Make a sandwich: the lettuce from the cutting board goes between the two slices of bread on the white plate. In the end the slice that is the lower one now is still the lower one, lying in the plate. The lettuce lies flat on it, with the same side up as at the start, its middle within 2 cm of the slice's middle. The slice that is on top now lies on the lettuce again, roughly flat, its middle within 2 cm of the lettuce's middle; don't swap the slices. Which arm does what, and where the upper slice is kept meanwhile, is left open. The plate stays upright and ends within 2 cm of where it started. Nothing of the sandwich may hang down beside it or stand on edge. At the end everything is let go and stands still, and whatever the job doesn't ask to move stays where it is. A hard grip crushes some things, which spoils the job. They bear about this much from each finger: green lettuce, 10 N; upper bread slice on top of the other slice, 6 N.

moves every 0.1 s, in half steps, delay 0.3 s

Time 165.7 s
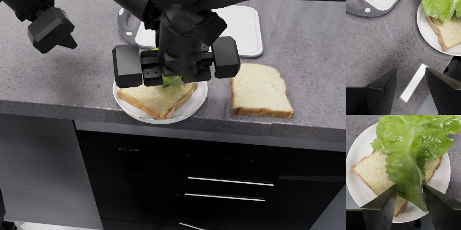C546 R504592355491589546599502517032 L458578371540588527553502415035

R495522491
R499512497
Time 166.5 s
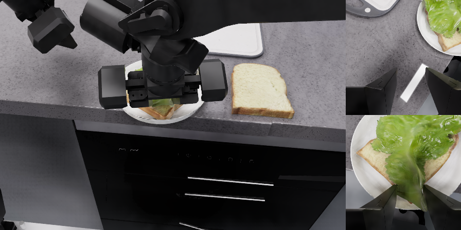C546 R499597348493588546599502512032 L458578371540588527553502415035

R500498500500500500524
R500494500500500500513
R500488500
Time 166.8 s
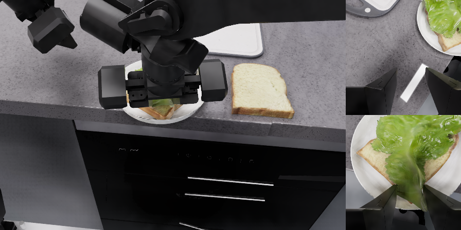C546 R499597348493588546599502512037 L458578371540588527553502415035

R507458503 L531502499499512502500
R513430506500504500500 L564504498498524504500
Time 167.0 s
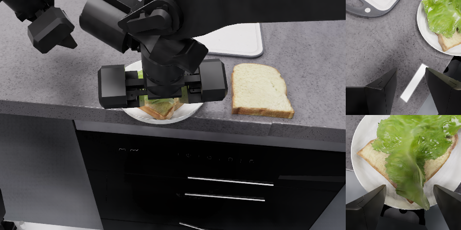C546 R499597348493588547599502511058 L458578371540588527553502415035

R560442518493490492500 L600506497498534505500
R603470529484474482500 L618506496498540505500
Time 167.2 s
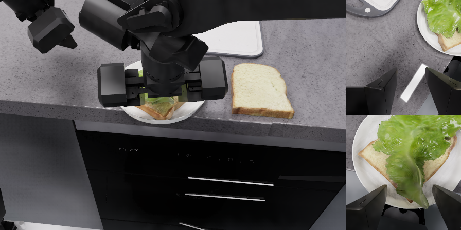C546 R499595348493588546599502511056 L459578371540588526552502415035

R630502537478450477478 L629508496499540506500
R627508535474436480478 L628510498499536506500
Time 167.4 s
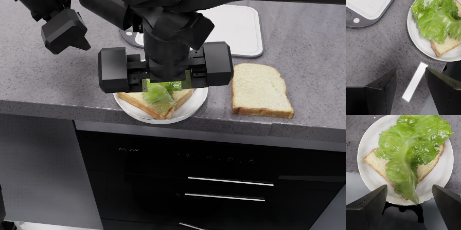C546 R502588349494589546599501511056 L467579371541589521543502410035

R629514536477424488492 L629508496501532507500
R627514535480420495509 L629506496501530507500
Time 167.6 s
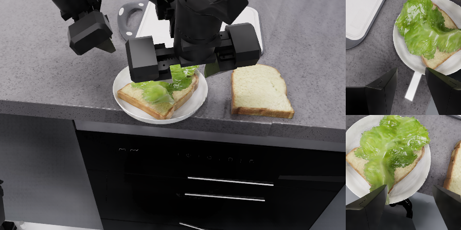C546 R514586352495592539597495523049 L480580371542590515530502405035

R627514535492420503500 L626508497503526508500
R622512535500420511500 L622510498501524507500
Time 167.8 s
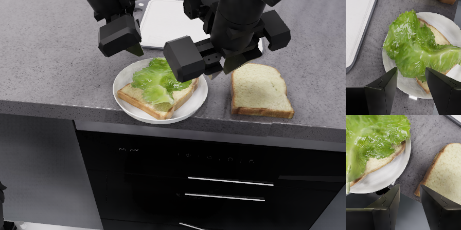C546 R527587355492596528589494546031 L493581371541591510518502402035

R609512531511424514500 L606514497501518507500
R592506528519428517500 L591514497502514505500
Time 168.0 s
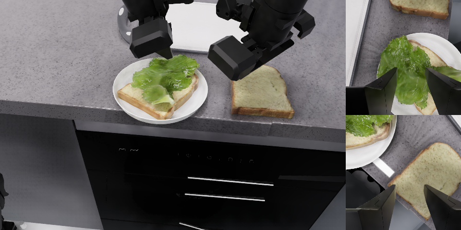C546 R540588358485597519573498569035 L507581370540592506507503400035

R563506520524436515500 L563514497502508505500
R545502516527442512500 L543512497501506503500
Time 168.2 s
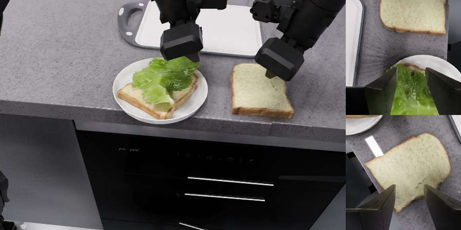C546 R552590361476596514552501586035 L519583370538592503499504400035

R519504506516468507500 L520508500
R504500502505490502500 L506502501
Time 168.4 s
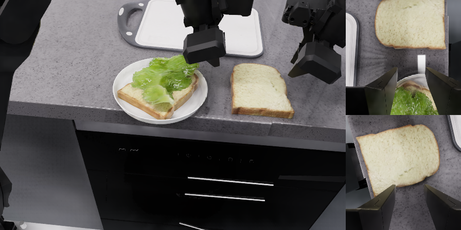C546 R561590363466593514530497595035 L527584369536593502495504400035

hold
hold
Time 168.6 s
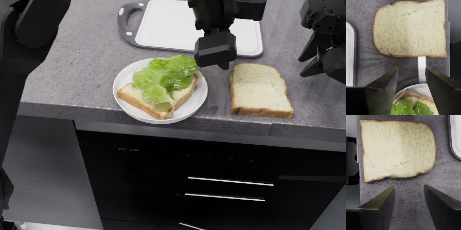C546 R565591365459590515513490599035 L531585369535593502493505400035

hold
hold
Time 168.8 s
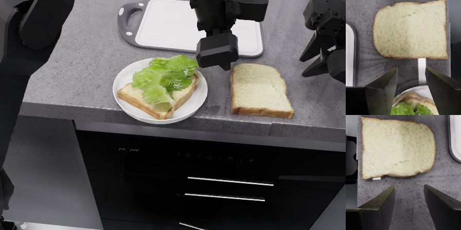C546 R565591365458590515512489599035 L531586369536593502493505400035

R496526498494498499500 L503530499503500499500
R490554498486498498500 L505560498505498498500
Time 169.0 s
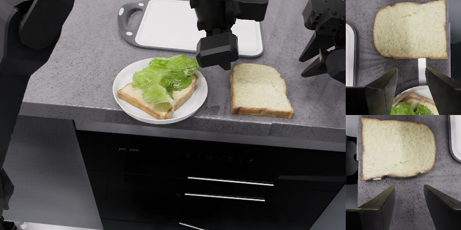C546 R565591365458590515512489599035 L531586369536593502493505400035

R489564495481498498500 L509568500506498496500
R490554498481500498500 L509558500504498495500
R489538500487500499500 L512538499
